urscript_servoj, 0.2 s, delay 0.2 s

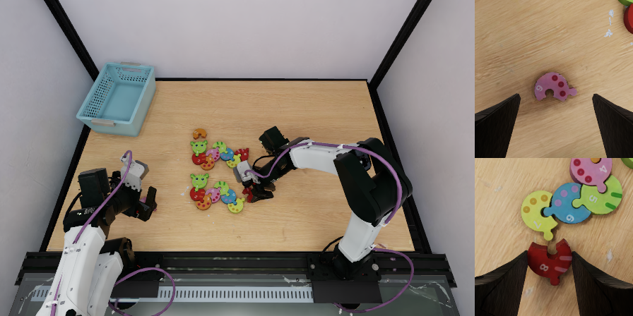R joints 32 105 56 -30 -48 -74, 221 -45 37, -28 70 -66, 93 37 0, 49. L joints 11 38 17 -30 25 27, 190 283 65, 64 -30 -71, -43 -90 0, 84. Camera -119 -3 849, 50 0 -86, 0 -100 0
servoj([0.5660, 1.8264, 0.9716, -0.5204, -0.8355, -1.2928]) # right
rq_move(116) # right
servoj([0.1899, 0.6663, 0.2911, -0.5298, 0.4432, 0.4799]) # left
rq_move(14) # left

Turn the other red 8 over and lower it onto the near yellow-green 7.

servoj([0.5626, 1.8530, 0.9804, -0.5414, -0.8774, -1.3567]) # right
rq_move(151) # right
servoj([0.1819, 0.7287, 0.2185, -0.3749, 0.4340, 0.4766]) # left
rq_move(12) # left
